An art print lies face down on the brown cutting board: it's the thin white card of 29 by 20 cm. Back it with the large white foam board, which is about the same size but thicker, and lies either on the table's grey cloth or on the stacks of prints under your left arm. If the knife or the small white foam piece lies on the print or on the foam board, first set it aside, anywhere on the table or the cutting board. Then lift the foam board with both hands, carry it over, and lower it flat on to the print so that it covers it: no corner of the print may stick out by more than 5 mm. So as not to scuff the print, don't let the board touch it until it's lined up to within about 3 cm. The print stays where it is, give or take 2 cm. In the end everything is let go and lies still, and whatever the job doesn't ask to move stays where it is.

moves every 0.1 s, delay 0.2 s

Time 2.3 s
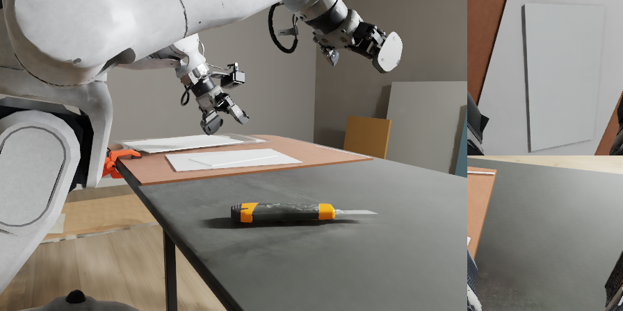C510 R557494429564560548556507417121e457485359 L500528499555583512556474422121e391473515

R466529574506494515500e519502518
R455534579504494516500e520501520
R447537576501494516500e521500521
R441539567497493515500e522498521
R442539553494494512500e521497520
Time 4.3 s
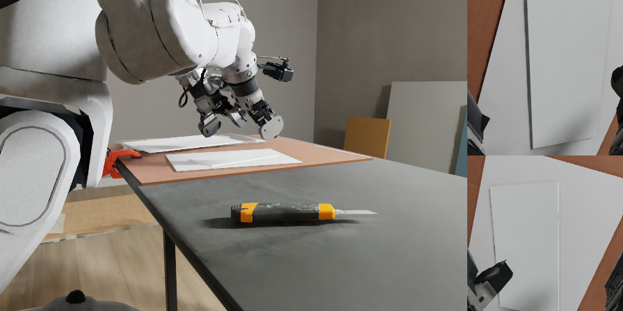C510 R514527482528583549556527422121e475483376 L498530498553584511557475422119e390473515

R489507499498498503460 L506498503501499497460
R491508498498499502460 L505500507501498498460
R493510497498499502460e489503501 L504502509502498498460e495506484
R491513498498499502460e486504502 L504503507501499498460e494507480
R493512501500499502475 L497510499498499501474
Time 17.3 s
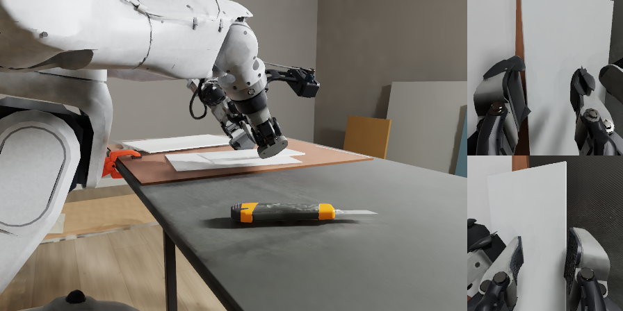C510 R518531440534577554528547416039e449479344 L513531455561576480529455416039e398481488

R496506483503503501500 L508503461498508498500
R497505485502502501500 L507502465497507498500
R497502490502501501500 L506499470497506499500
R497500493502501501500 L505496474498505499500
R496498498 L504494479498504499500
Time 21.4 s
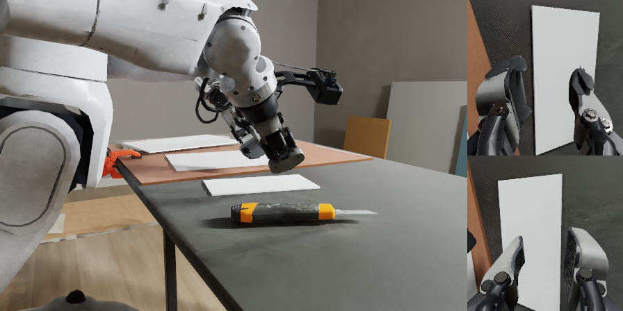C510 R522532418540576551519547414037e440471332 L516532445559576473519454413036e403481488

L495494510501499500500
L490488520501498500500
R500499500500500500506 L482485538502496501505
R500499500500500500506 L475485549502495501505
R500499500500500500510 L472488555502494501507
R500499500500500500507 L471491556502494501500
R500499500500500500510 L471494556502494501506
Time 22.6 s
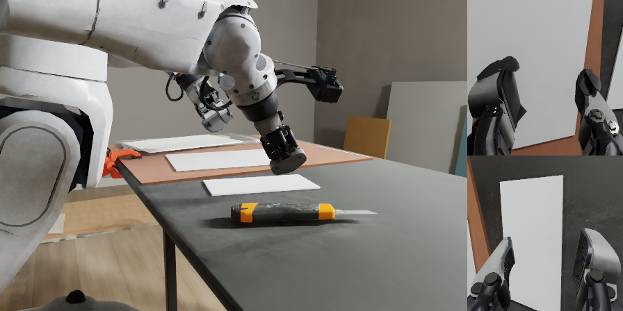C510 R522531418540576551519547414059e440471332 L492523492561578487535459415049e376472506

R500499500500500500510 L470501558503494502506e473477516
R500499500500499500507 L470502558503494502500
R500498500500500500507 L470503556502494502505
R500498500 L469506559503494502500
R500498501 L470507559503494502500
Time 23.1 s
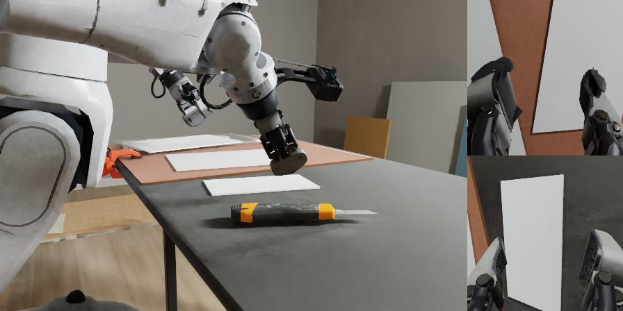C510 R522530418539576551519547414072e440471332 L478523520560580495543462418057e364463512

L469508558503494502500
R500498501 L469509557503494502500
L469511557502493502500
L474512549502495501500
R500499500 L478512541501497501500
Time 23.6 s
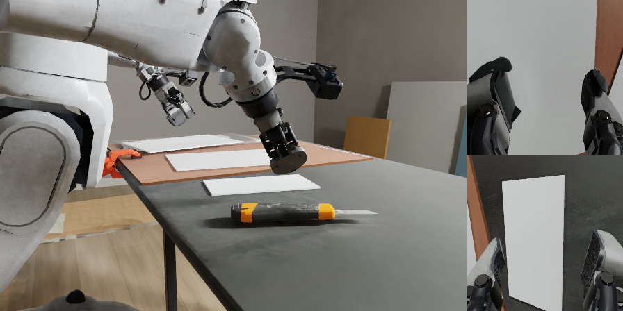C510 R522530418540576551519547414074e440471332 L463526548559581504552466421059e358456514

L484512528
L490510521
L496505510
L498501504
hold
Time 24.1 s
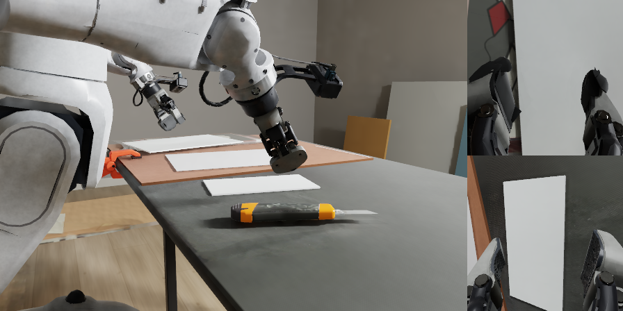C510 R522530418540576551519547414074e440471332 L456531561558581507554468422059e358455516

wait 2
R500500504501500500500e501501501
R498501514504500501500e504504505
R496501530508500503500e507509511
R493500546511500505500e511514517
R491497560514499506500e515517523
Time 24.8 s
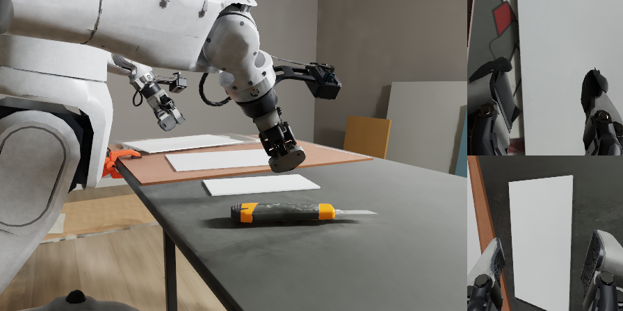C510 R521530424538574555518552417074e442473335 L456531562558581507554468422059e358455517

R488493572516498507500e519518528
R484488582518497508500e523519533
R478483590518496509500e528518537
R472479594516494509500e532516541
R465475595514492508500e535512545
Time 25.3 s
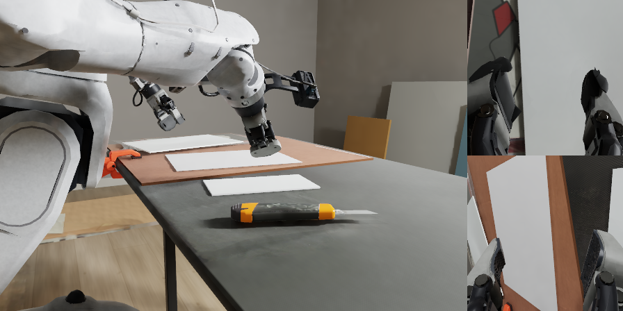C510 R513525461526560576510576436074e452481349 L456531562558581507554468422059e358455517

R459473593512490507500e538508547
R454475587509488506500e540502549
R451478578505488504500e541496550
R450484567501488501500e541491549
R452492555498487497500e540485548
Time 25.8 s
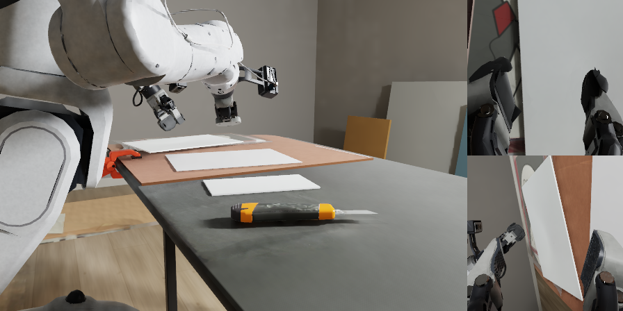C510 R491513505505547588506588453074e469483372 L456531562558581507554468422059e358455517

R460502543495488494500e538480546
R470510532492490491500e535476543
R481515523491492488500e531473540
R493518516491494487500e527472536
R506520509490496486500e523472531
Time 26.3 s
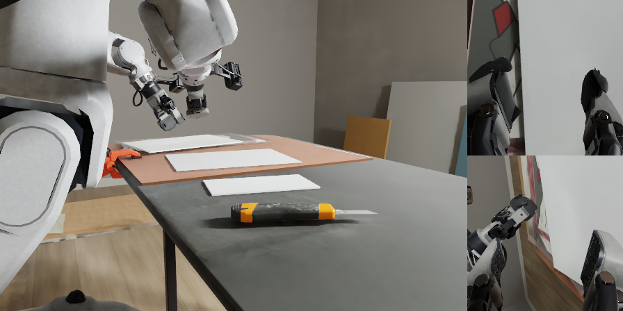C510 R471515526493555583523582447074e486475394 L456531562558581507554468422059e358455517

R515519505491498485500e519473527
R520515503493499485500e515475522
R521512501494499487500e511479517
R520508501496500491500e508484512
R514504500498500494500e505491507
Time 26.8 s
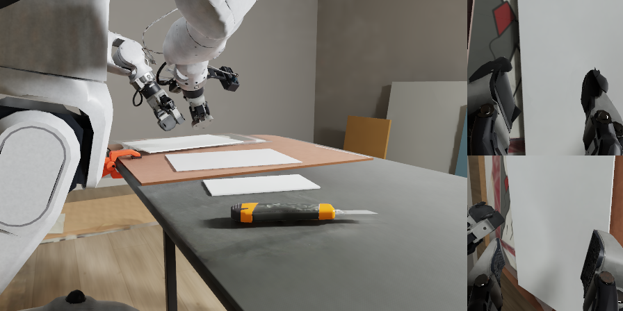C510 R476524529505567574542566438074e495463407 L456531562558581507554468422059e358455517

R507501500499500497500e502496503
R502500500
hold
hold
hold
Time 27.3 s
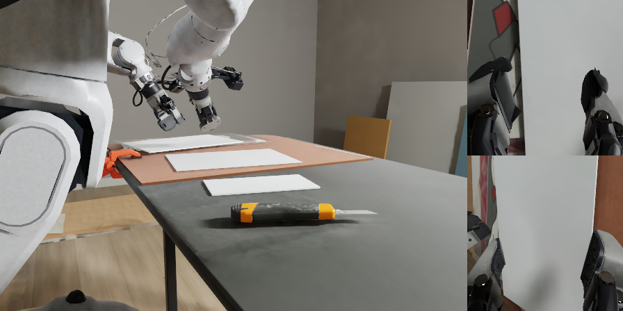C510 R479525529508568573545563437074e496460409 L456531562558581507554468422059e358455516

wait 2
R501508500 L500504500
R501516500 L500508500501499500500
R499520499 L500511499
R498517499 L500511498
R498514500 L500509499
R499511500 L500508499
R498510499 L500508499
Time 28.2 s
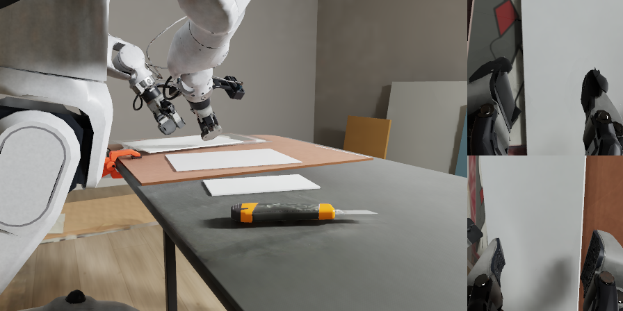C510 R480532529509568573545563436074e494461410 L456535562558581508555468423059e359456516

R498511500 L500508499
R498512500 L500508499
R499510499 L500508499
R499508499 L500507499
R498507500 L500505499
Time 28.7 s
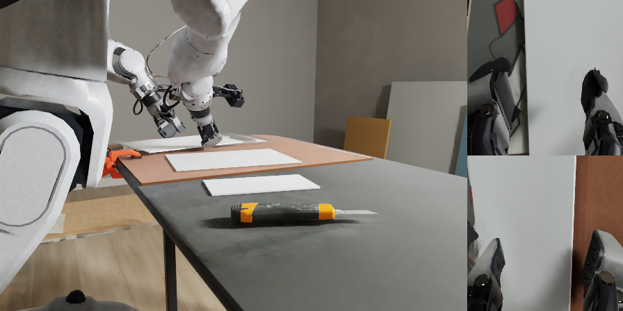C510 R480537529509568573545563436074e492462412 L456538562558581508555468422059e360457516

R498508499 L498504498
R498506497 L498504497
R499504495 L498504497
R499503495 L498503497
R500503496 L498502497
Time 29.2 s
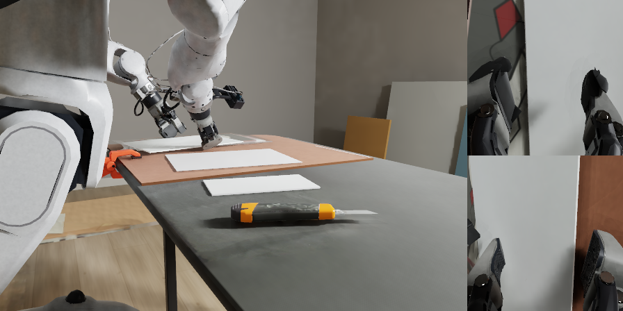C510 R480537530508567574545563437074e491463412 L457538562559580508554468422059e360458516

R500502497 L498501497
R500502497 L498501497
R500503497 L498501498
R500503498 L498501499
R500503498 L499501499
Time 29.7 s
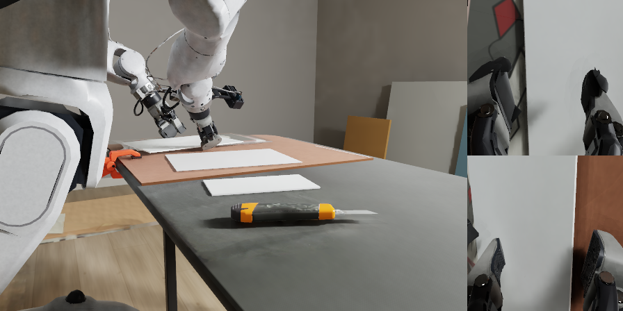C510 R479537529508567573545563437074e491463412 L457538562559581508555468422059e360457516

R500500500 L500500500
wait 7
R499497501501500500500 L501499499
R497494503 L502498498
R496494505 L502500495
R495495508 L503502493
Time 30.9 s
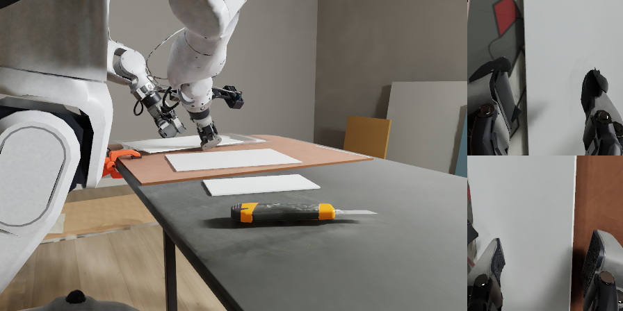C510 R479537529508568573545562436074e491462412 L457538562558581508555468423059e360458516

R493495509502499500500 L504501491499501499500
R490494509 L504501489
R490494508502499501500 L504500490496501498500
R489492507503498502500 L505498490495502496500
R487488508503498502500 L506493491492502494500
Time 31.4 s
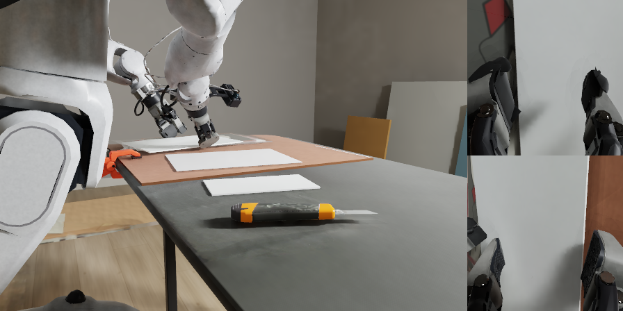C510 R478536531509568573545563436076e490462414 L458538560559581507555467423061e360458516

R486484508503498502500 L507488491489502492500
R484478510504497502500 L506483494488502491500
R483473511505497503500 L507479496489501490500
R483470511504497503500 L507477495492501492500
R483469510504497502500 L506477494494502494500
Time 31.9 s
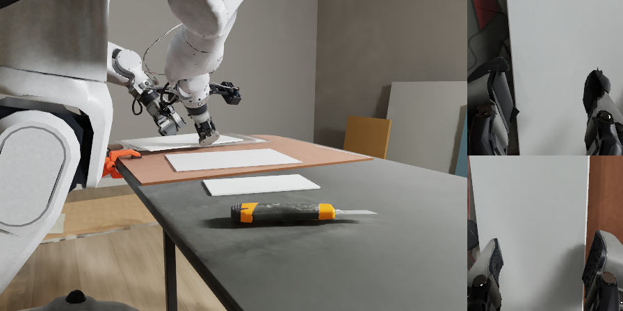C510 R478533531508568573546562436078e491462413 L458533559567574494550449430063e360457516

R484475511505498502500e500501499 L507484493497502496500
R485483510505498503500 L508490492499502497500
R484488508504498503500 L508494491499502497500
R484488509504497503500 L508494491499502497500
R484488509504497503500 L508494492499502497500
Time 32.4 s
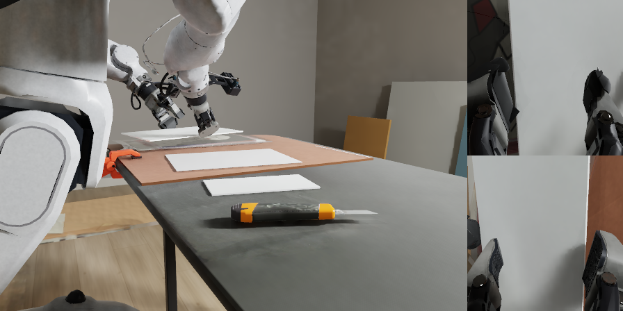C510 R478528532509568573545562436078e492461412 L457529560569572491549445432063e359456517

R484487509504497502500 L508494492499502497500
R485487509504497502500 L508494492499502497500
R485487510504497502500 L508494492499502497500
R485487509504498502500 L508494491499502497500
R484488509504498502500 L508494492499502497500
R484488509504497502500 L508494492499502497500
R484488509504497503500 L508495492499502497500
